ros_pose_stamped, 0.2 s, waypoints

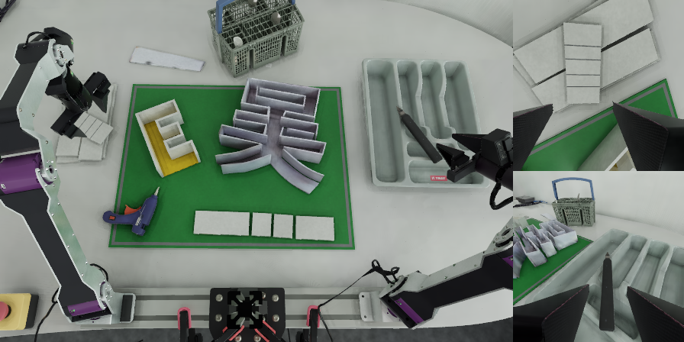R 346 -453 127, 72 42 -55, 51 -86 0, 47. L 424 377 77, 1 1 -100, 88 -48 1, 72. Camera 0 -6 861, 35 -2 -94, -1 -100 1
right_pose: {position: {x: 0.3459, y: -0.4526, z: 0.1275}, orientation: {x: -0.850, y: -0.232, z: -0.457, w: 0.124}}
right_gripper: {position: 0.0473}
left_pose: {position: {x: 0.4241, y: 0.3770, z: 0.0771}, orientation: {x: 0.861, y: 0.508, z: 0.006, w: 0.001}}
left_gripper: {position: 0.0716}

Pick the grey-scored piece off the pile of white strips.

right_pose: {position: {x: 0.3459, y: -0.4526, z: 0.1275}, orientation: {x: -0.850, y: -0.231, z: -0.457, w: 0.124}}
right_gripper: {position: 0.0482}
left_pose: {position: {x: 0.4232, y: 0.3795, z: 0.0445}, orientation: {x: 0.861, y: 0.508, z: 0.002, w: 0.003}}
left_gripper: {position: 0.0725}
